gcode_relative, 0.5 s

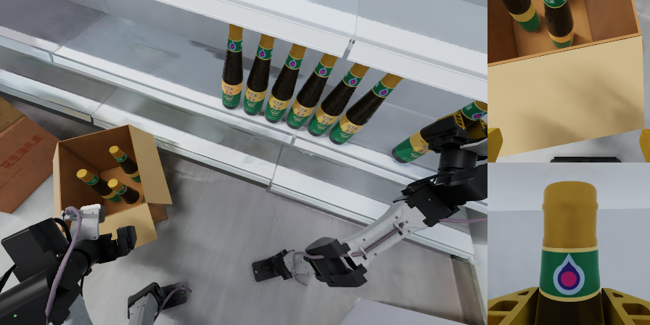R 230 -618 605, 80 -51 32, -54 -84 0, 41. L 194 271 323, 48 0 -88, 0 -100 1, 94. Camera 65 -6 905, 43 -20 -88, -23 -97 11

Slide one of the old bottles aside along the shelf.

T1 G91 G1 X-27.6 Y-56.4 Z-1.8 A-0.3 B-0.1 C-0.1 S0.0
